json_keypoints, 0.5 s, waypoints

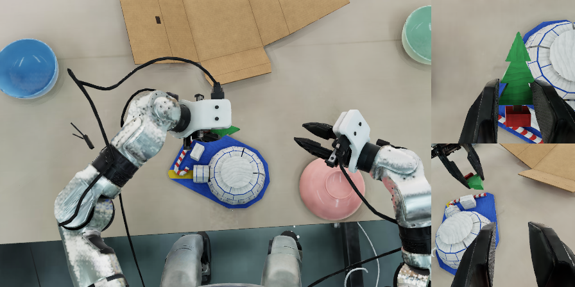R 305 -156 135, 49 78 -39, 78 -59 -20, 28. L 332 -2 95, 0 -61 -79, -100 3 -2, 27. Camera 140 12 826, 22 -1 -98, -5 -100 0
{"right": {"points": [246.4, -249.9, 181.8, 286.4, -142.2, 139.4, 323.9, -170.5, 130.0]}, "left": {"points": [331.7, 71.4, 189.8, 308.4, -1.3, 94.3, 355.3, -2.6, 95.4]}}

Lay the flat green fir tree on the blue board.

{"right": {"points": [247.0, -255.1, 183.0, 290.0, -149.7, 137.8, 327.2, -179.7, 129.5]}, "left": {"points": [345.1, 55.6, 164.5, 328.3, 2.1, 57.9, 348.1, -0.8, 58.2]}}
